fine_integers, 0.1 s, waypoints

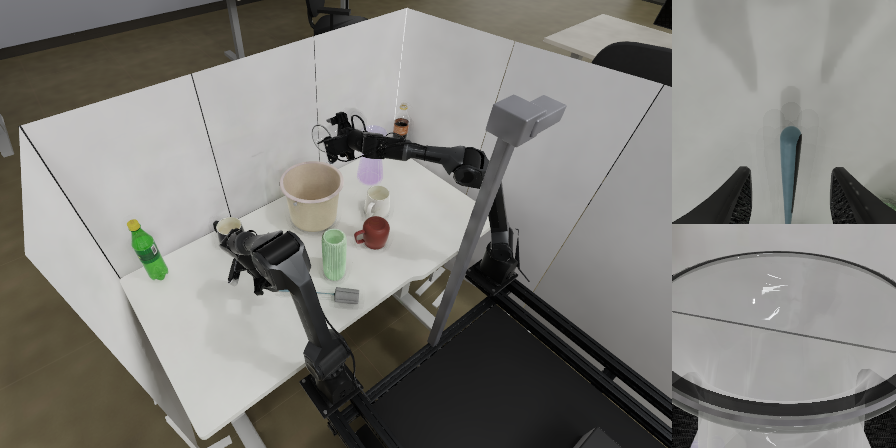R 533 -78 342, 93 -6 -35, 35 5 93, 76. L 323 280 70, -14 -35 -93, 76 -63 13, 38. Camera -351 527 1049, 57 -39 -72, -57 -82 0
53317,-7801,34215,14454,14566,9344,7633,32281,28023,6966,25898,11781,-3980,3832

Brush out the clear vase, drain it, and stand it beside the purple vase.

54871,-6784,30574,12315,15438,7150,3596,31884,28400,7902,26016,11792,-3989,4018
